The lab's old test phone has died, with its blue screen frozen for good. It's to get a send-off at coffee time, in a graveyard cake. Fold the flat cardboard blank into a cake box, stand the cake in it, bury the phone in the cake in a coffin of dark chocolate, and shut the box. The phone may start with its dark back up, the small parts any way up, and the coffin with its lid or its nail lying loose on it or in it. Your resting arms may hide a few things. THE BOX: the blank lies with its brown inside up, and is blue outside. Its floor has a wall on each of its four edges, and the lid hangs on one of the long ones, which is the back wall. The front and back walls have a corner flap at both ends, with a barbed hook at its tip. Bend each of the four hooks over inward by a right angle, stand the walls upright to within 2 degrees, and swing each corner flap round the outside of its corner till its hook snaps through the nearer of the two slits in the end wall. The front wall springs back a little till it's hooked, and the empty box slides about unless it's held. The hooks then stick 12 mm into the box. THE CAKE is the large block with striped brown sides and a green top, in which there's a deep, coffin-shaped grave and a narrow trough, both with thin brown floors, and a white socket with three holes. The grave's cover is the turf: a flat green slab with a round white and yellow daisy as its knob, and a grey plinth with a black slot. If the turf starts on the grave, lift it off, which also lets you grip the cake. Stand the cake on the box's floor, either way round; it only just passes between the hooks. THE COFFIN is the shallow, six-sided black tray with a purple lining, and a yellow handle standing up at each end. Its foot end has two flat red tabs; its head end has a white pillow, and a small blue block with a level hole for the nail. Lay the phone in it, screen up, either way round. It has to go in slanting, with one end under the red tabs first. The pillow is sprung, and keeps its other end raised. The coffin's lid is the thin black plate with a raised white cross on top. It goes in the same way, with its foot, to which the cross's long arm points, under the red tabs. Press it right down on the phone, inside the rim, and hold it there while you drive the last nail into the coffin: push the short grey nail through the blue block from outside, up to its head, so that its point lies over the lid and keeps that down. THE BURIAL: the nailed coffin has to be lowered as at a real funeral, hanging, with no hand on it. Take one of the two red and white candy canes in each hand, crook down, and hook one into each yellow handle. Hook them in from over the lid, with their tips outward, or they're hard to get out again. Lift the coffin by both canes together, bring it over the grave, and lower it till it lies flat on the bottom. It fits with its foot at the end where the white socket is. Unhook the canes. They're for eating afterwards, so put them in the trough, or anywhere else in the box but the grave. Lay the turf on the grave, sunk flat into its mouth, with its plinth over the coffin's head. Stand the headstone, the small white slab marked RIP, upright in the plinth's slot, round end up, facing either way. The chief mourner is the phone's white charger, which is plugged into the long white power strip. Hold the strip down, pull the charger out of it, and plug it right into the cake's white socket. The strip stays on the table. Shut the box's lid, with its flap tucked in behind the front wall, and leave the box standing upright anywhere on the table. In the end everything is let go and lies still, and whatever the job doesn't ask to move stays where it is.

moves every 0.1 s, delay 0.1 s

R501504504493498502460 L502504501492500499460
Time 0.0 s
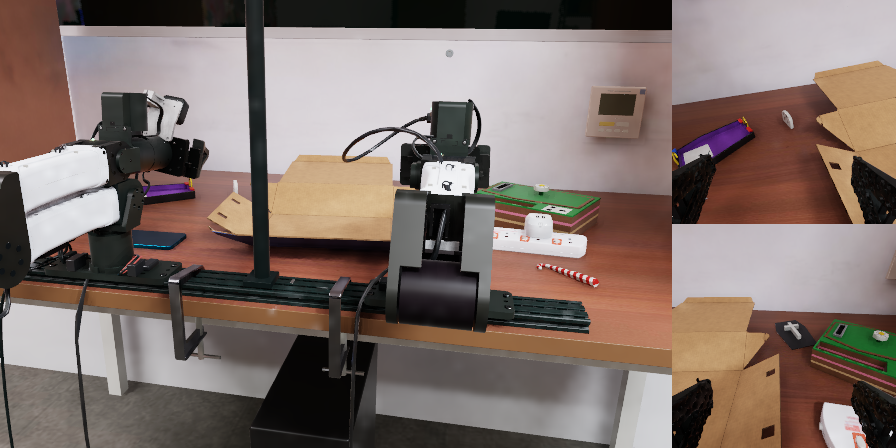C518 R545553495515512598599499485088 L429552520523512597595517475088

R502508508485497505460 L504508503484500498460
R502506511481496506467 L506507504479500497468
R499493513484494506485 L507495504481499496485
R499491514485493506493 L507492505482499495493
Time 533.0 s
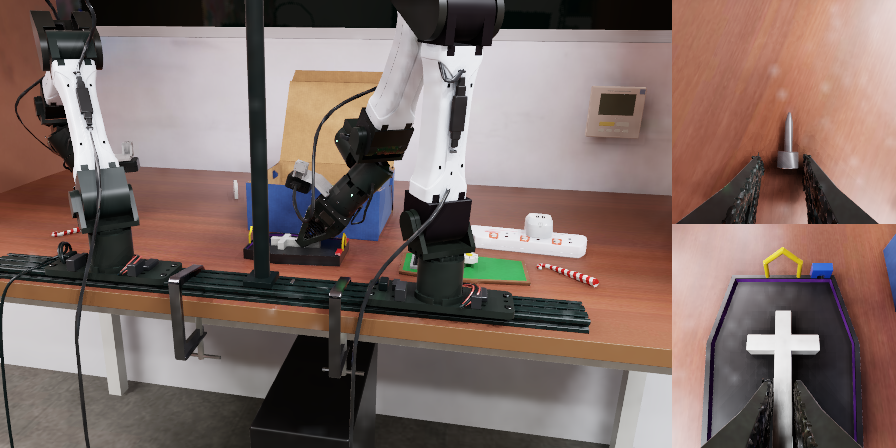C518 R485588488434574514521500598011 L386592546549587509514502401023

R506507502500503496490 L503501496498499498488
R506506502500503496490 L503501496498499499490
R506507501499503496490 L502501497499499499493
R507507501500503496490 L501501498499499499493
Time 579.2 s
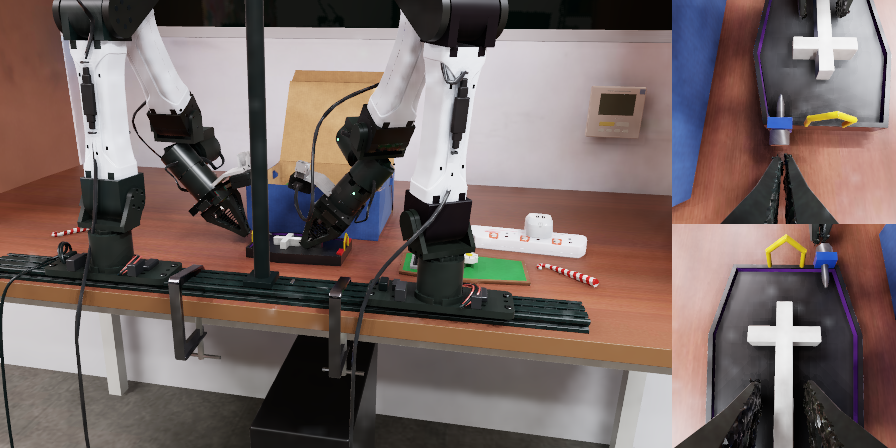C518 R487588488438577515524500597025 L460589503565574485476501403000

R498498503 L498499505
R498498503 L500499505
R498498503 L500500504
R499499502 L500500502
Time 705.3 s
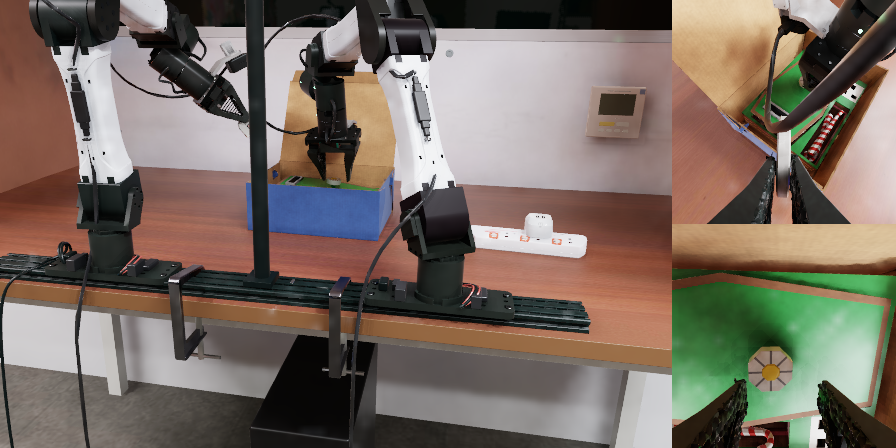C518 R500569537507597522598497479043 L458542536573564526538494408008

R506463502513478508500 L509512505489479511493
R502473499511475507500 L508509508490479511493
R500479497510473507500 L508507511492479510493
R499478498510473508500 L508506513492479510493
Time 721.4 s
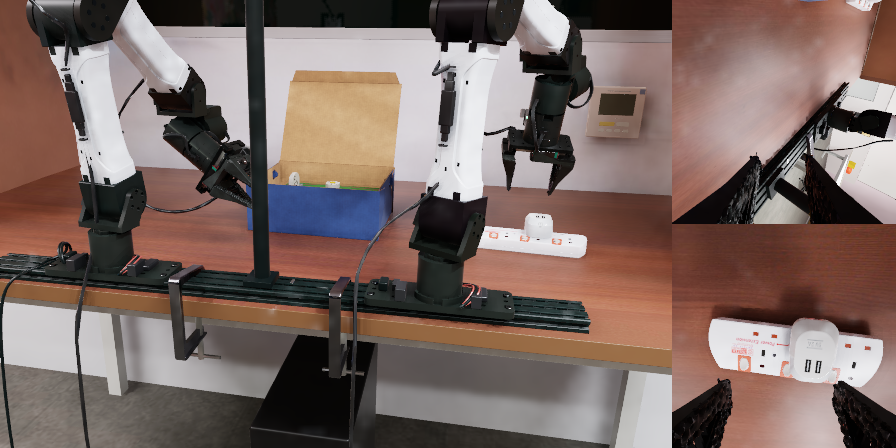C518 R586567498501597525598505479063 L468571491577556470553417482027

R512502491495508496500 L502498494500502491500
R512501492496507496500 L502498495500502492500
R512500493496507496500 L502499495500501492500
R512499493496507496500 L502499495500501492500
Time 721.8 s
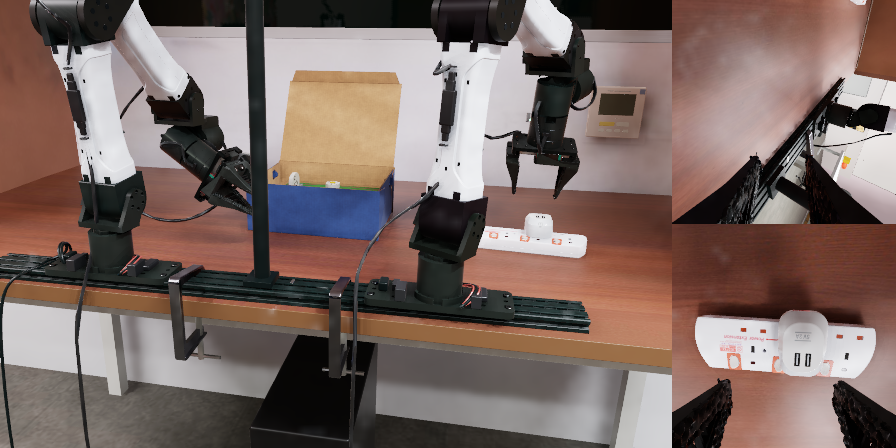C518 R588568497502598522597503475063 L467573489579553468550415483027

R510498495497506496500 L502496497500501493500
R508498496498504496500 L502494499500501494500
R507498496498503496500 L503492501501500494500
R506498496498503496500 L502492501501500494500
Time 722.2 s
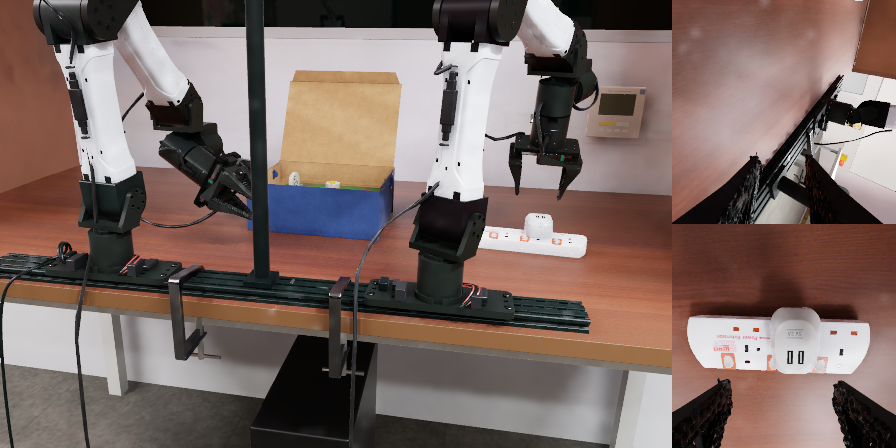C518 R588568496503598520596503472063 L467574488580551467548414484027

R506498497498503496500 L502492501501500495500
R506498497498503496500 L502493500501500495500
R506498497498503497500 L502493500501500495500
R506498497499503497500 L502493500501500495500
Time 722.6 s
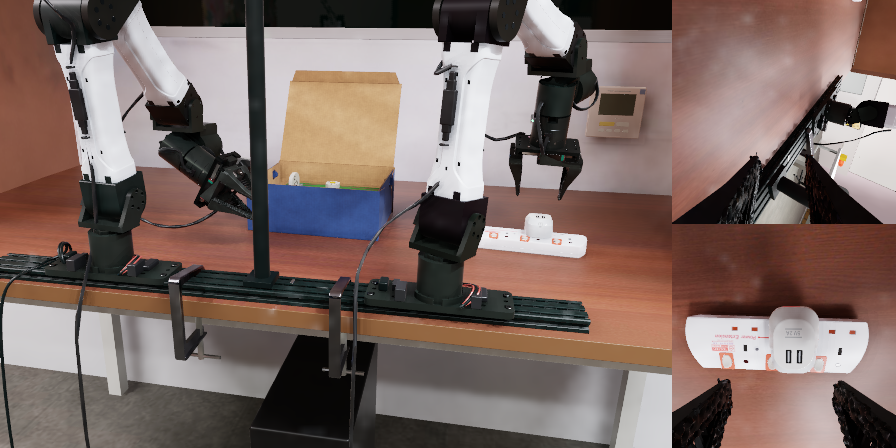C518 R589568496504598520596502472063 L467574488580550467548414484027

R505498497499503497500 L502492501501500495500
R505498497499503497500 L502492501501500495500
R505498497499503497500 L503492501501500495500
R505498497499503497500 L503492501501500495500
R505498497499503497500 L502492501501500495500
R505498498499502497500 L502492501501500495500
R504498498499501497500 L502493501501500495500
R502498499 L503493501501500496500
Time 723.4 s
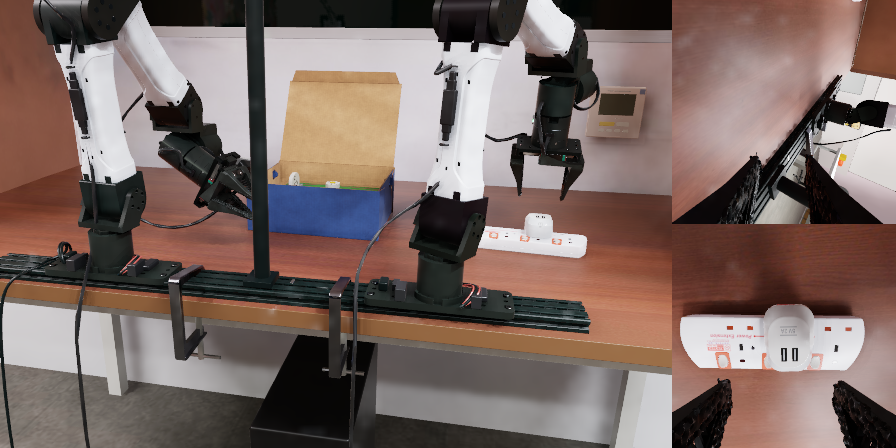C518 R589568495505598519595501470063 L467574488580550467548414484027

R502498500 L503493500501500496500
R501497500 L502493500501500496500
R501498501 L502493500501500496500
R501497501 L502492500501500496500
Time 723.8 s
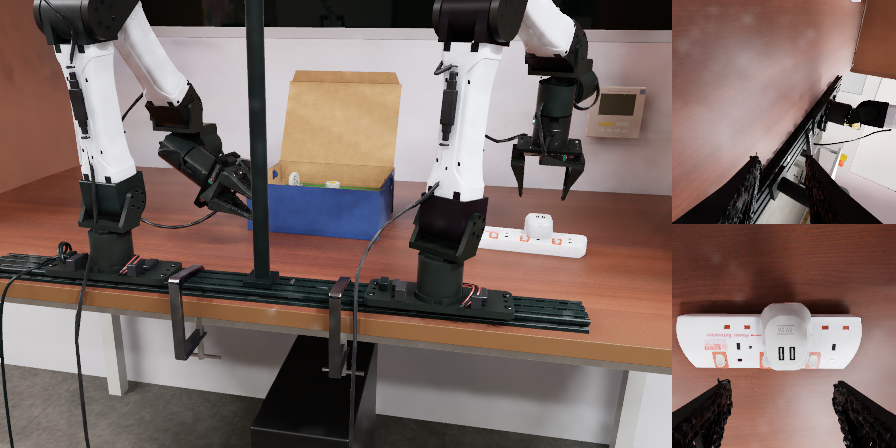C518 R590568495506598518595500470063 L467574488580550468547414483027

R501497501 L502493500501500496500
R501497501 L502493500501500496500
R501498501 L502493500501500496500
R501497501 L502492500501500496500
R500498501 L502492500501500496500
R500498501 L502493500501500496500
R500498501 L502493500501500496500
R501505503 L502493500501500496500
R502513505 L502493500501500496500
R500521505 L502494500501500497500
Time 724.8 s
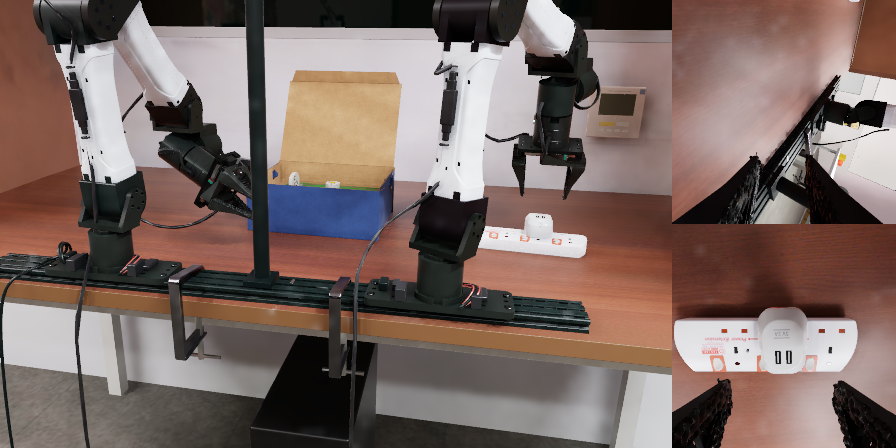C518 R592567497509597521595498470063 L468573488581549467547413484027

R496530502497500502500 L502494500501500497500
R494534499496500503500 L501494500501500497500
R493531497496500503500 L501494500501500497500
R492525497496499503500 L502494500501500497500
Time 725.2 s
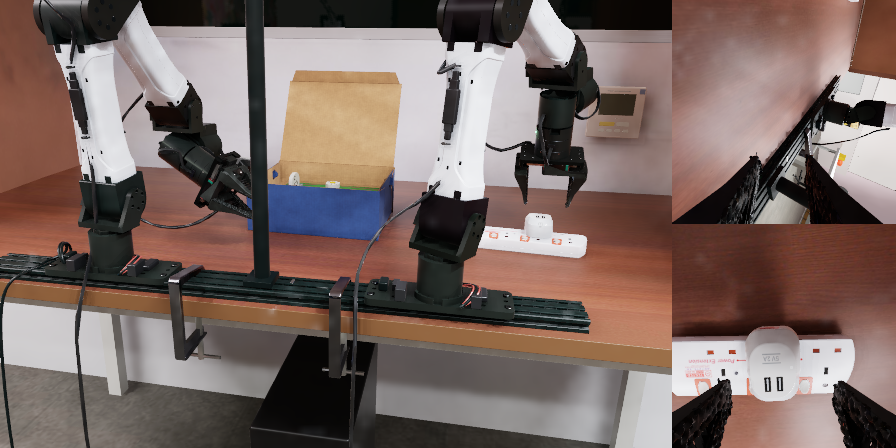C518 R594573499510597522595497469063 L468573488581549467547413484027

R492522497496499503500 L502494500501500497500
R492521498496499503500 L501494500501500497500
R491521498496499503500 L501494500501500497500
R491521497496498503500 L502494500501500497500
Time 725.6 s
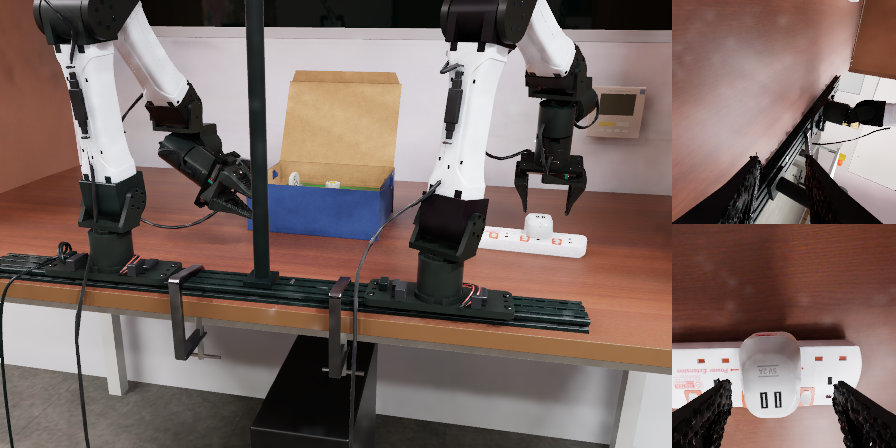C518 R594577500510597522595497468063 L468573488581549467547413484027

R491521497497498503500 L502494500501500497500
R491521496497499503500 L501494500501500497500
R490518496496499503500 L501494500501500497500
R490515495496499503500 L502494500501500497500
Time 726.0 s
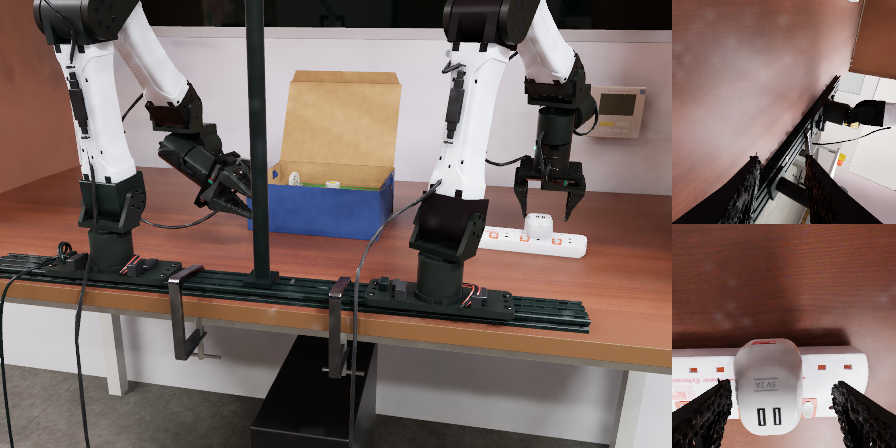C518 R594580500510597522595497468063 L468573488581549467547413484027

R491513495497499503500 L502494500501500497500
R491512495497498503500 L501494500501500497500
R491512495497498503500 L501494500501500497500
R491511495497499503500 L502494500501500497500
R491512495496499503500 L502494500501500497500
R492512495496499502500 L501494500501500497500
R492511495496499502500 L501494500501500497500
R491511495497498503500 L502494500501500497500
R491511495497498503500 L502494500501500497500
R491511495497498503500 L501494500501500497500
R491511495497498502500 L501494500501500497500
R490513494496498503500 L502494500501500497500
R488516492495498503500 L502494500501500497500
R488516492495498503500 L501494500501500497500
R488515493495498503500 L501494500501500497500
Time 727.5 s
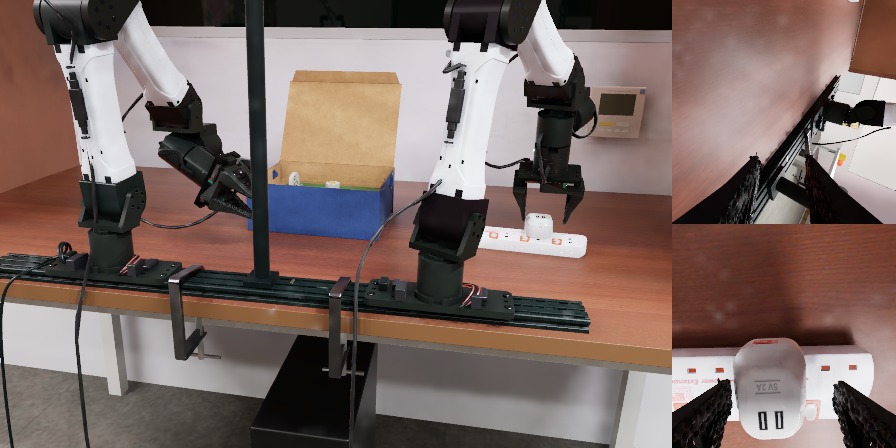C518 R594581500509597521595498468063 L468573488581549467547413484027

R489513495496498503500 L502494500501500497500
R492510497497498502500 L502494500501500497500
R495507498498499502500 L501494500501500497500
R495507498 L501494500501500497500
R494507498 L502494500501500497500
R495507498 L502494500501500497500
R495507497 L501494500501500497500
R495507497 L501494500501500497500
R495507498 L502494500501500497500
R495507498 L502494500501500497500
R495507497 L502494500501500497500
R495507497 L501494500501500497500
R495507498 L501494500501500497500
R495507498 L501494501501500497500
R495507498 L501494501501500497500
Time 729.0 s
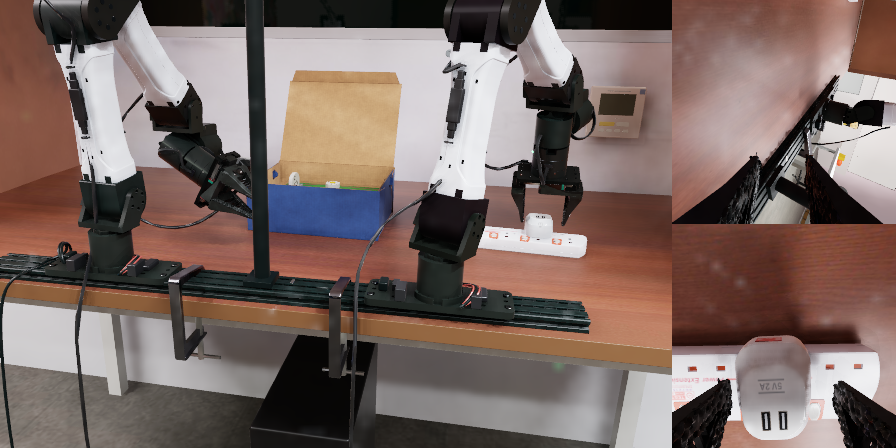C518 R593581500509597521595498469063 L468573488581549467546413484027

R495507497 L501495501501500497500
R495507497 L501495501
R495507497 L501495501
R495506498 L501495501
R495506497 L501495501
R495506497 L501495501
R495506498 L501495501
R495506498 L501495501
R495506498 L501495501
R495506497 L501495501
R495506498 L500496501
R495506498 L500497501
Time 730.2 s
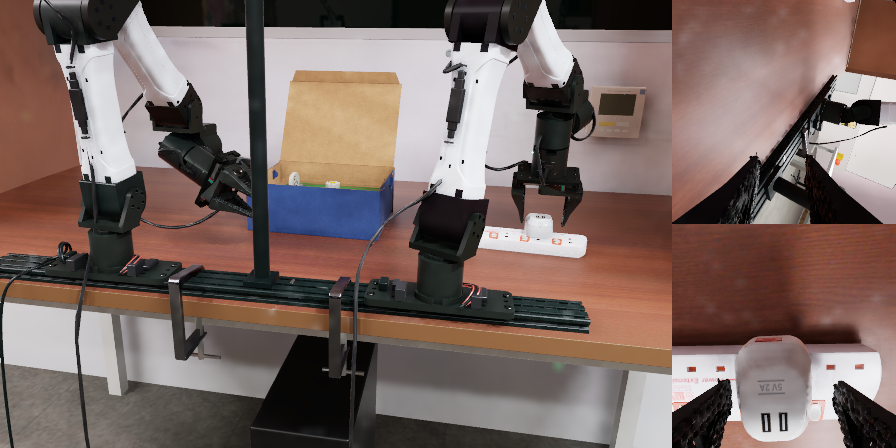C518 R593581500509598520595498469063 L468573488582548467545412484027

R495505498 L500497500
R495505498 L500498500
R495505498
R495505498
R495505498499499501460
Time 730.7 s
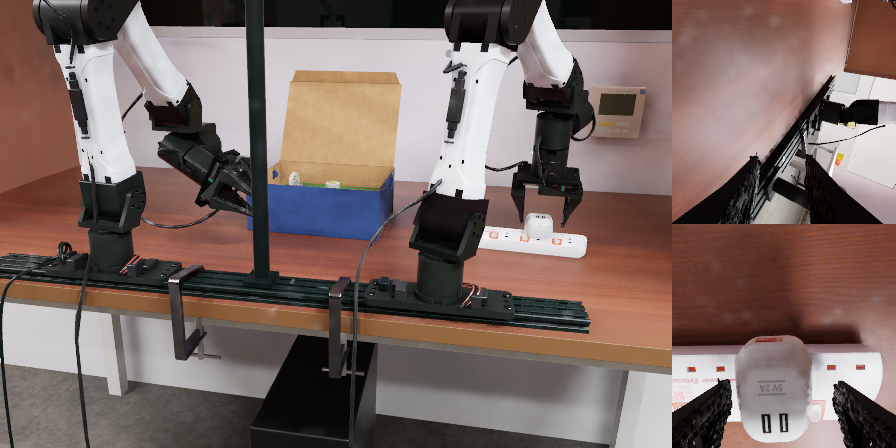C518 R593582500509598520595498469063 L468572488582547468544412483027

R496505497499499501460
R498504496498500501460
R498504496498500501460
R498504497499500501460
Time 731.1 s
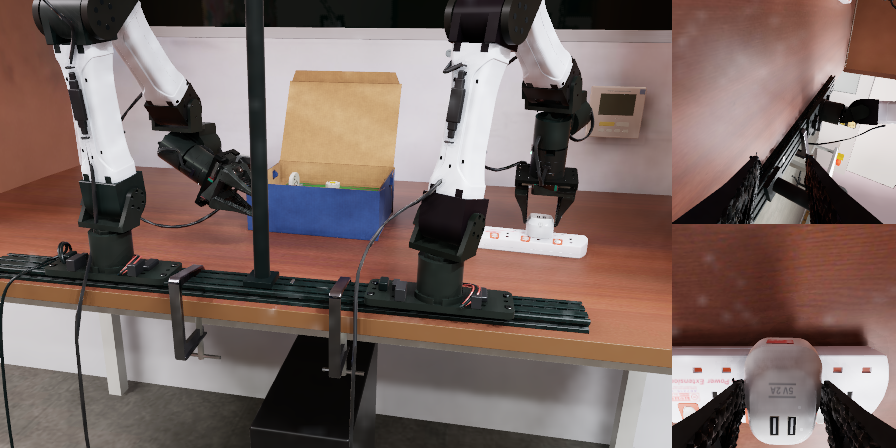C518 R592582500508598520595499469046 L468572489582547468544412483027

R498504497
R498504496
R498504496
R498504496
R498504496
R498504496
R498504496
R498504497
R497504497
R497504497
R497504497
R497504497
R498504497
R491502495499498501490 L503503498500500500472
R484500493499497501490 L505506495500500500473
R472500490499494501490 L507509491499500501492
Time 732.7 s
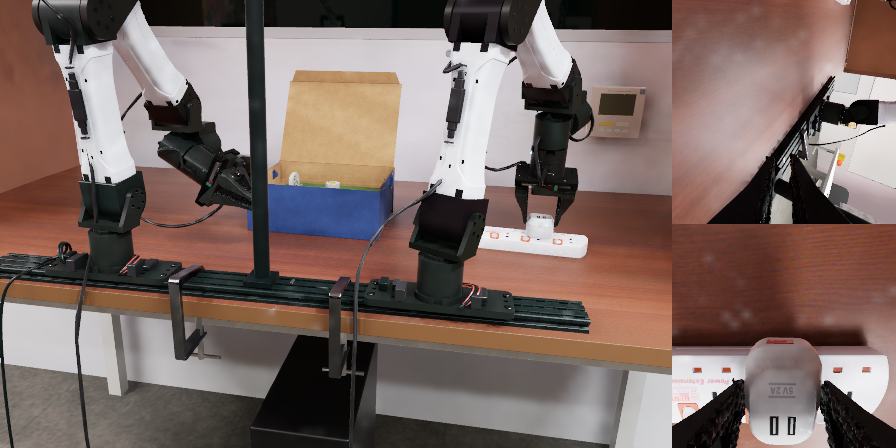C518 R592582500509597521595498469046 L468572489583547469543412481004

R462499488499491501490 L507511486496500502500
R456499489499488501490 L507512486495500502500
R454499491500487502490 L507512486494500503500
R453499492501487502490 L504509489494499503500
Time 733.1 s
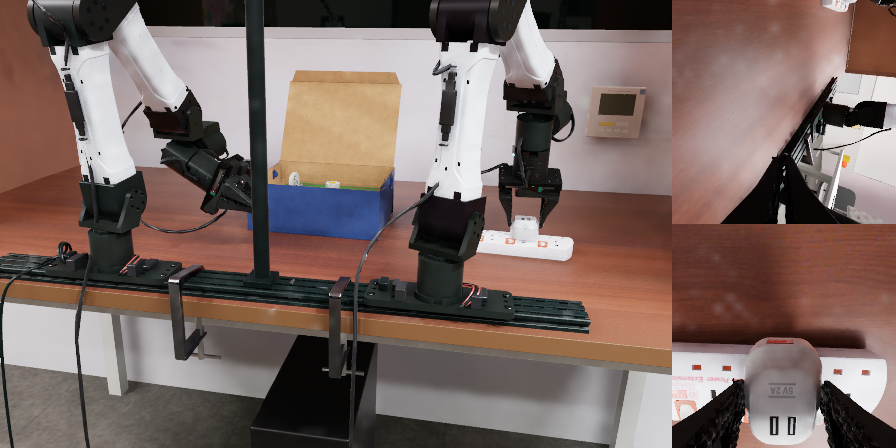C518 R583582496509598520597496476046 L471575487583547470542412479000

R452498492501487502490 L502506491495499503500
R451499493501488503490 L500505494496499502500
R451498493501490503490 L500504495497500502500
R450499492501491503490 L500505495497500502500
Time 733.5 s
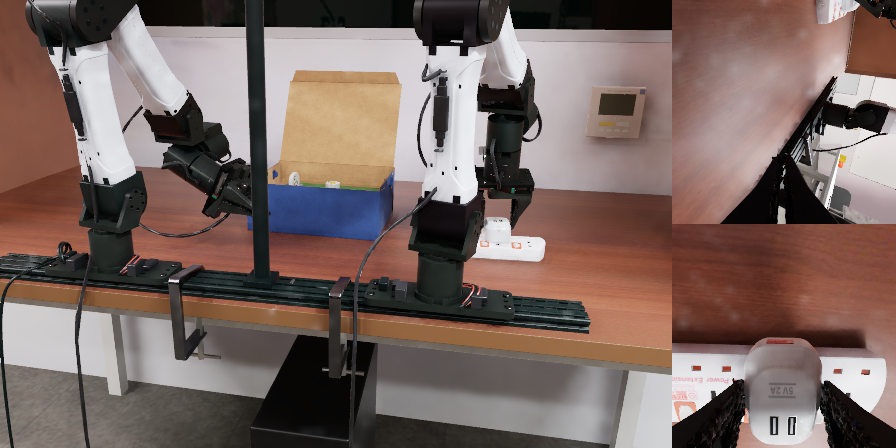C518 R567582493507598521599495491046 L471575486583547469543412481000

R449499492501493504490 L500504496
R464499494501496504490 L500504495498500502500
R465498493501497504490 L500504495
R460498492500496503490 L500504495
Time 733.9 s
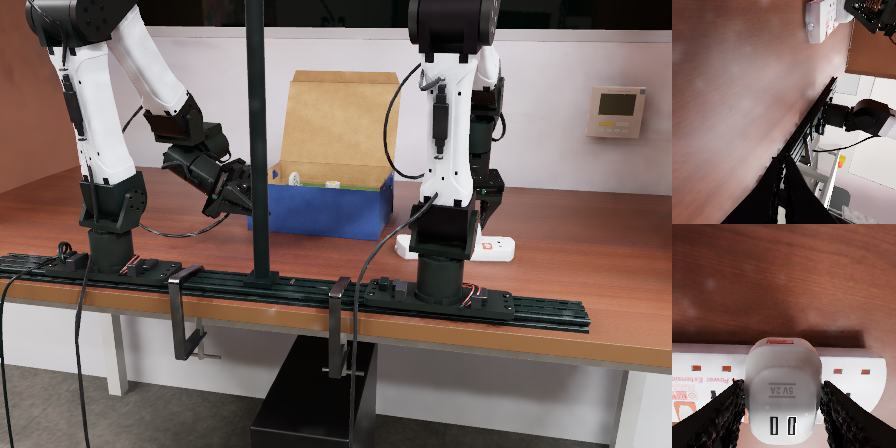C518 R556582492506597522600495498046 L471575486583547469543412482000

R466499494500497504490 L500505496
R466498494500497504490 L500505496
R463498493501498503490 L500504497
R453498492501496504490 L500504497
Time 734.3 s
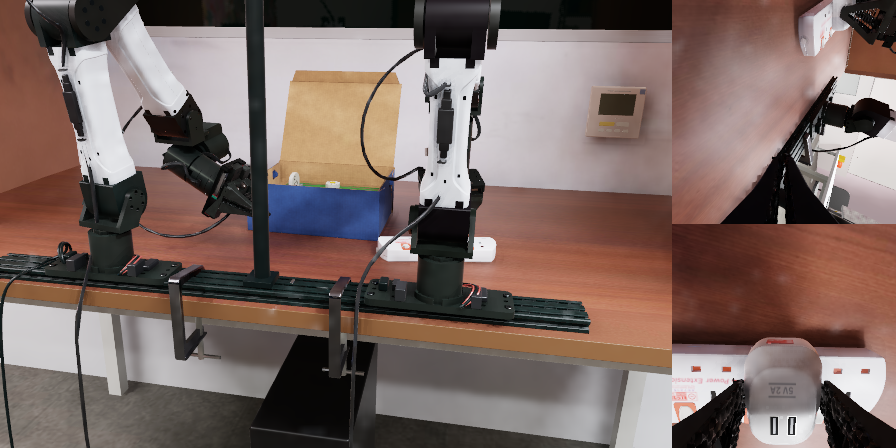C518 R547582490505598521600494503046 L471575486583547469543412482000

R453498491501497504490 L500504497
R456498492500499504490 L500504497
R456498492500501504490 L500504497
R457498493500502504490 L500504497
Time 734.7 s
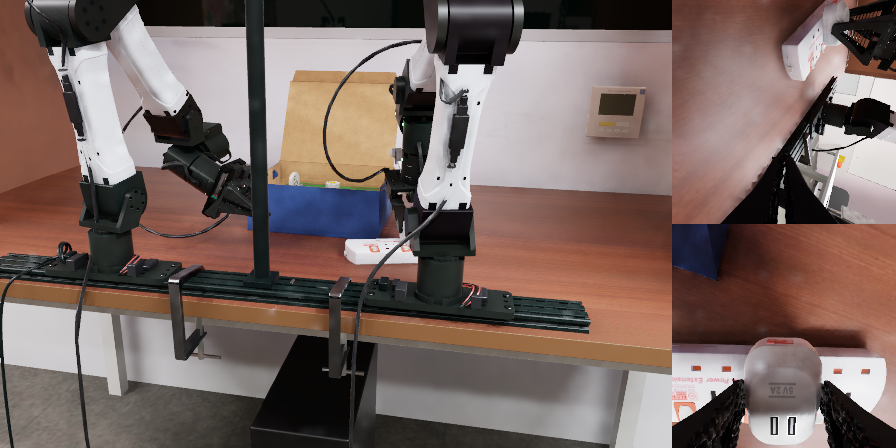C518 R532582488503597522599495511046 L472576485583547469543412482000

R457498493500503504490 L500504498
R458498494500503504490 L500503499
R458498494499503504490 L499502499
R457498494499503504490 L499502499
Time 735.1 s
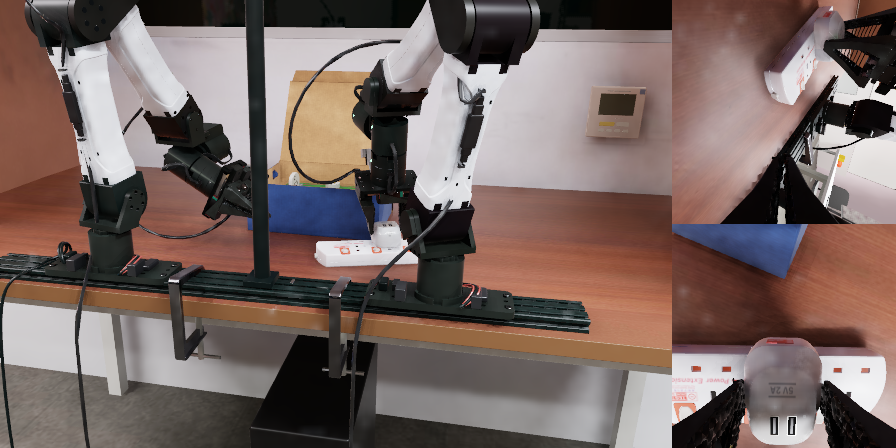C518 R518582486503597523599494513046 L472576485583547469544412483000

R456498495499503504490 L499502499
R456498495499503505490
R459498496498503505490
R466498497498503505490
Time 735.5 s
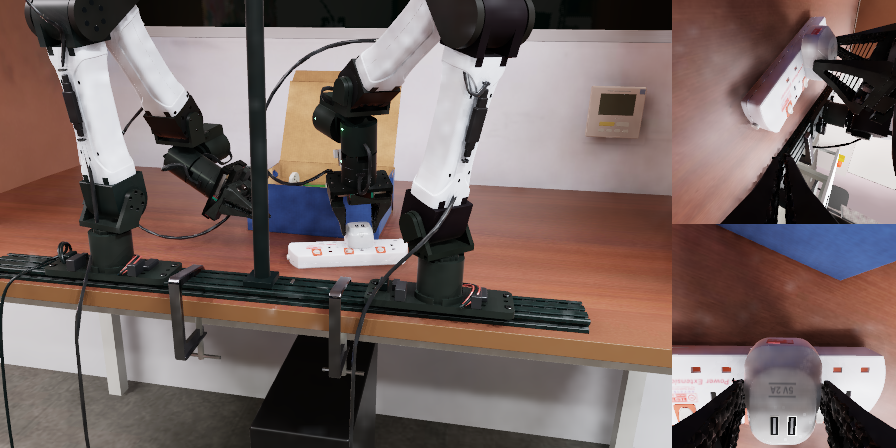C518 R507582485503597523599494513046 L472576485582547469544412483000

R470498497499502504490
R473498497499502504490
R474499498499501504490
R476499499499501505490
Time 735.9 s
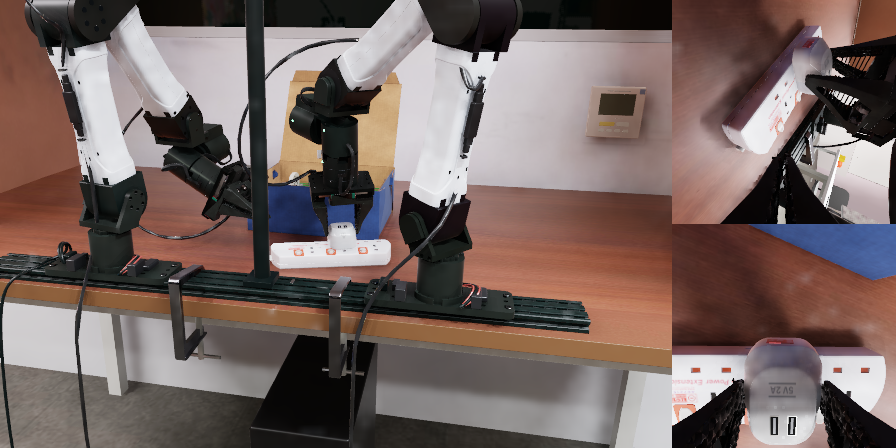C518 R501582484504597523599494512046 L471576485582547469544412483000

R477499499499501505490
R478500498498500505490
R478500498498500505490
R478500498498500504490
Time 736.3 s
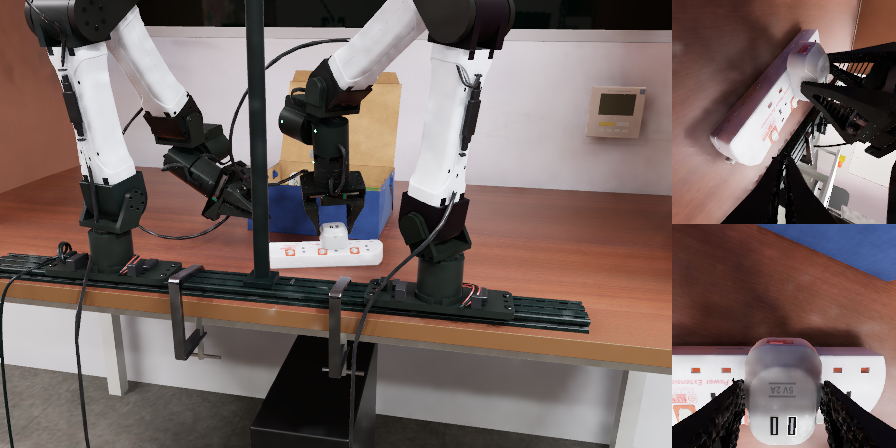C518 R498582484504597524599493511046 L471576485582547469544412483000

R479500498498500504490
R482500498498499505490
R485501498498499505490
R486501498498499505490
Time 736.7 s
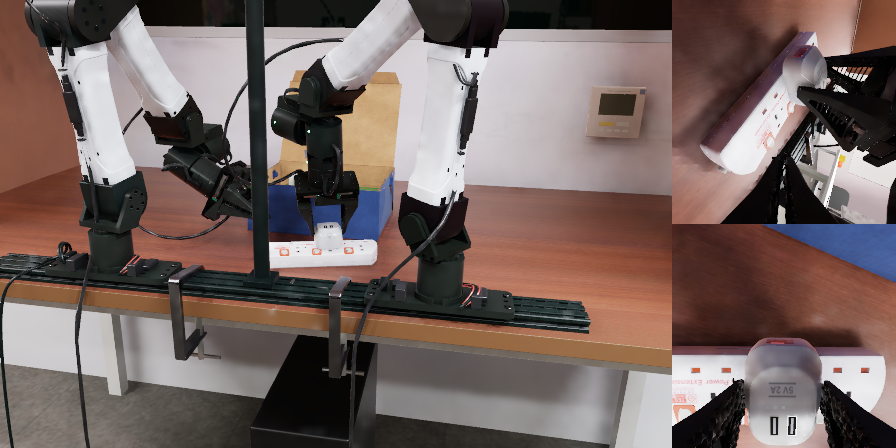C518 R496582484504597524599493511046 L471576485582547469544412483000

R486501498498499505490
R486501498498499505490
R486501498498499505490
R486500498498499505490
R486500498498499505490
R486501498498499505490
R486501498498499505490
R486501498498499505490
R486501498498499505490
R486501498498499505490
R488500498497500505490 L507503499500498500500
R491500499497500505490 L514506498500496500500
R493500499497500505490 L518508496497493501500
R495500499497500505490 L518507495494491502500
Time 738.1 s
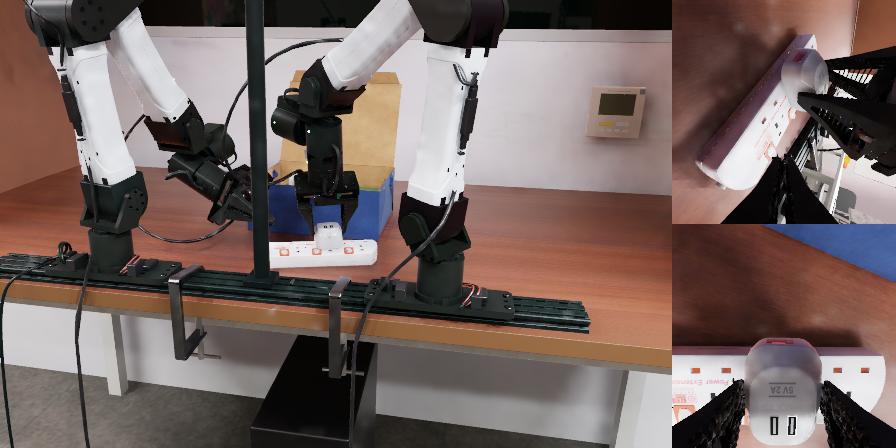C518 R496582484504597524599493511046 L475578484583547471542412478000

R497500499497500506490 L518507496493489503500
R499500499497500505490 L518507497492488504500
R498500499498500505490 L511506499492490504500
R498500499498499504490 L509508500492491505500
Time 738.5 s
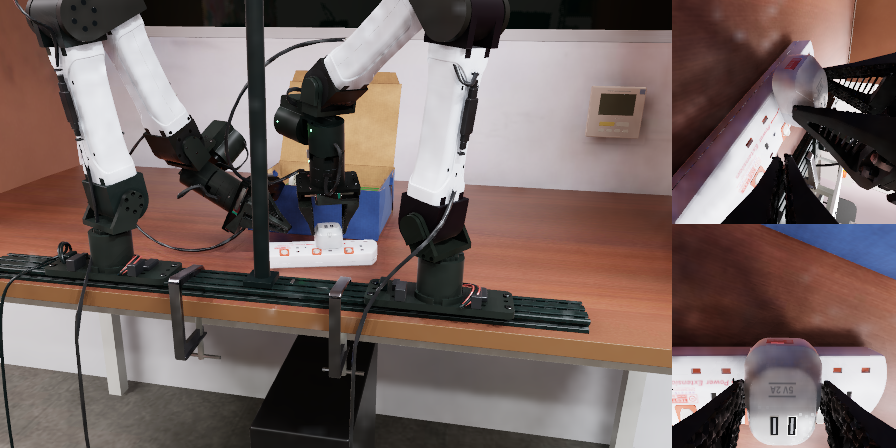C518 R496582484502597523599496509046 L482581482585546476542411482000

R498500499499499503490 L508509501495492503500
R498500498499499503490 L508507502497494502500
R498500498499499503490 L505508502496495503500
R498500499499499503490 L506507502497496502500
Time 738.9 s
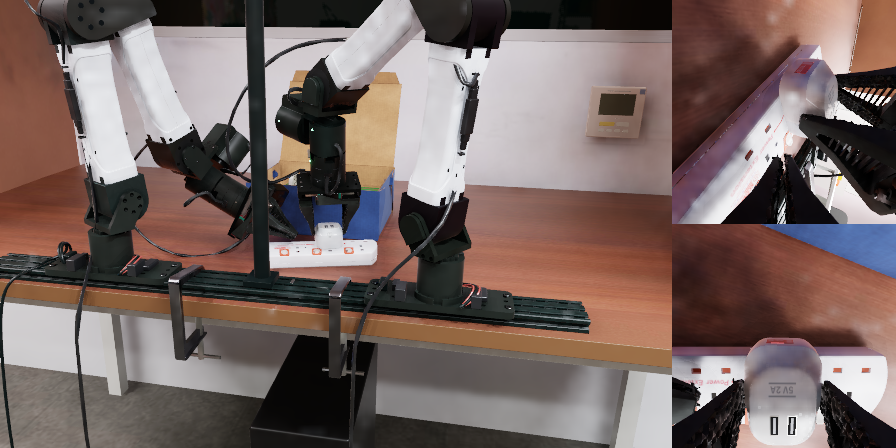C518 R496582484502597523600496509046 L484583481585547478545412487000

R498500499 L506505502499497501500
R498500498 L505506502
R498500498 L506506502
R498500499 L506505502
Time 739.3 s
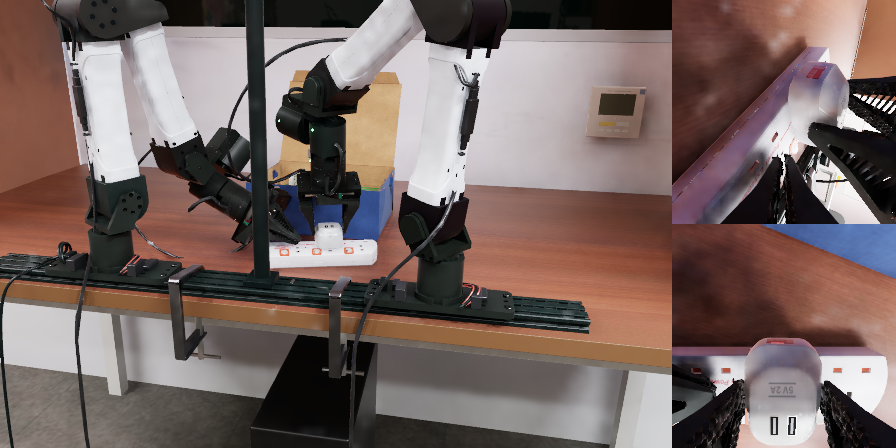C518 R496582484501597523600496509046 L486585481585547478546412488000

R498500499 L504503501
R498500499 L502501502
R497500499 L501500503
R497500499 L501500503
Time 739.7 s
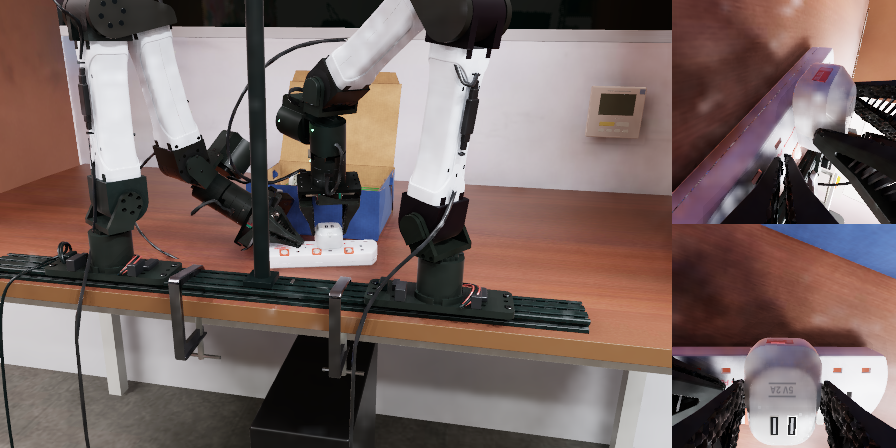C518 R496582484501597523600496509046 L486586481585547478546412489000

R498500499 L501500503
R498500499 L501500503
R498500498 L501500503
R497500498 L501500503
R498500499 L501500503
R498500499 L501500502
R497500499
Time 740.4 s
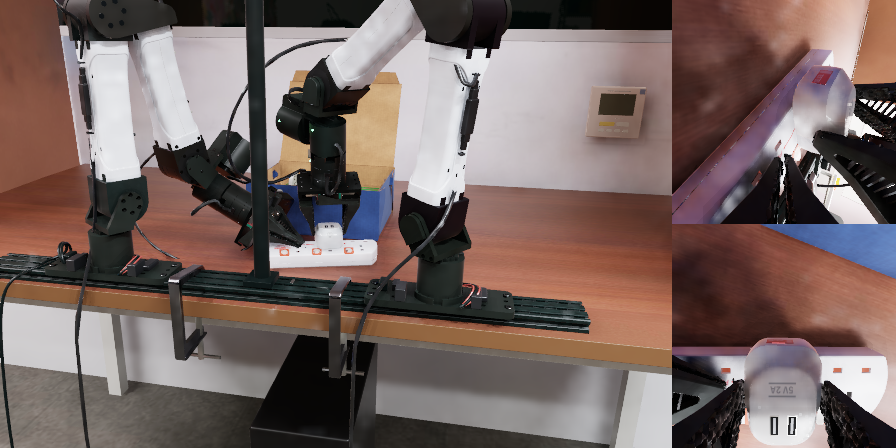C518 R496582484501597523600496509046 L486586481586547479546412489000

R497500499
R498500499
R498500499
R498500499 L500501501500505500500
R497500499 L500501501500510500500
